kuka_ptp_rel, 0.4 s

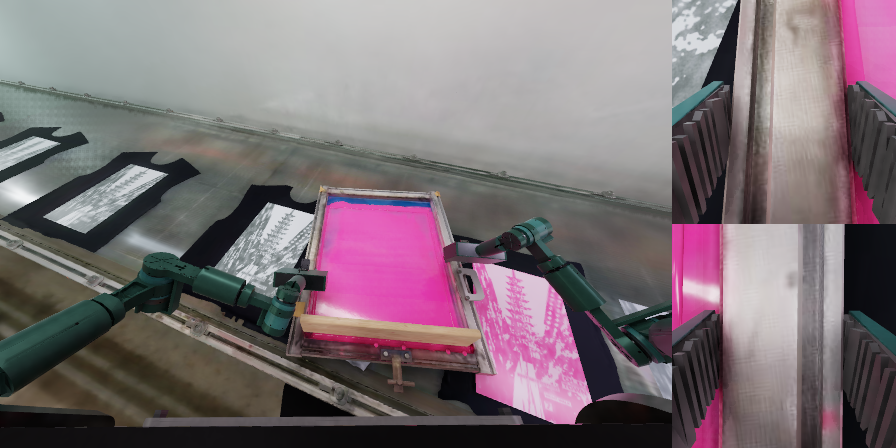R joints -87 52 90 -104 31 82 30, 518 -442 107, 39 0 -92, -9 -100 -4, 45. L joints 32 86 15 -83 -20 82 -108, 468 96 112, 63 -4 -78, -8 -100 -2, 45. Torso joints 30. Base. Camera 60 -3 833, 66 0 -75, -1 -100 0

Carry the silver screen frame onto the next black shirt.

R: GRIP(0.0)
L: GRIP(0.0)
SET_base({forward 6.8, left 18.6, turn_left 1.44})
